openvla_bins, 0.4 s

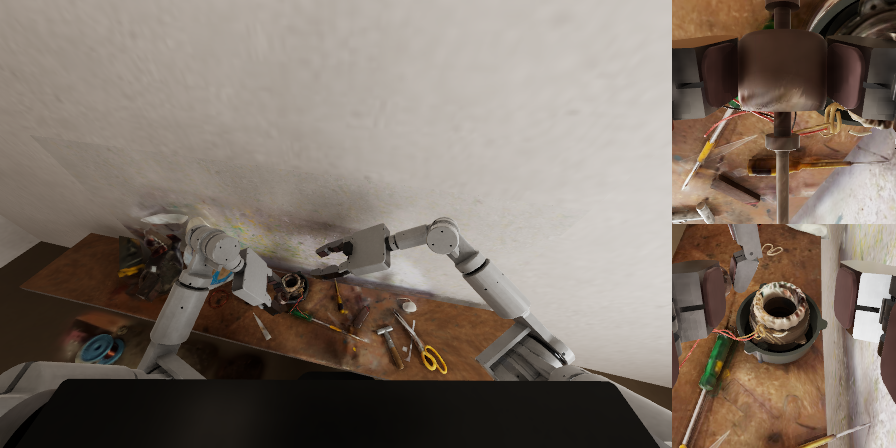R -68 146 813, -80 29 52, 17 -72 68, 80. L -218 306 880, 28 62 73, -15 -73 67, 43. Base. Camera 960, 0 -69 -73

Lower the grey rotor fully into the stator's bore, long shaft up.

129 133 137 125 142 115 171 130 93 139 140 169 87 105 128 128 128
